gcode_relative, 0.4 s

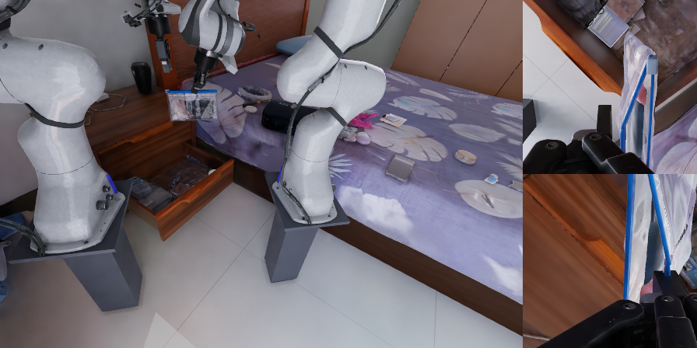R 423 10 514, 23 31 -92, -97 -1 -25, 2. L 460 105 574, -20 -9 -98, 98 -2 -20, 66. Camera -524 7 895, 73 -24 -64, -22 -97 12

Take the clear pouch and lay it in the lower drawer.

T1 G91 G1 X0.3 Y0.4 Z0.1 A0.0 B0.0 C0.3 S0.1
T2 G91 G1 X0.4 Y0.3 Z0.0 A-0.3 B0.1 C0.2 S66.1
